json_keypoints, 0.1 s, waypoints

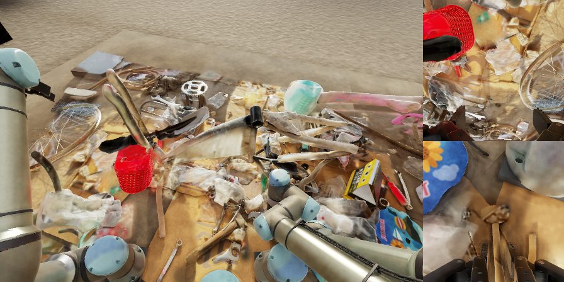R 177 -331 24, -26 -11 -96, -33 94 -2, 26. L 378 528 564, 46 0 -89, -1 100 0, 88. Camera -121 -48 960, 65 2 -76, 4 -100 1
{"right": {"points": [208.6, -317.7, 139.4, 184.6, -353.0, 24.9, 169.3, -309.3, 24.0]}, "left": {"points": [322.9, 527.9, 670.2, 377.6, 582.3, 563.7, 378.8, 474.7, 563.7]}}

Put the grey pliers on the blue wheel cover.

{"right": {"points": [208.1, -318.8, 135.6, 183.5, -353.8, 21.2, 168.3, -310.6, 20.4]}}
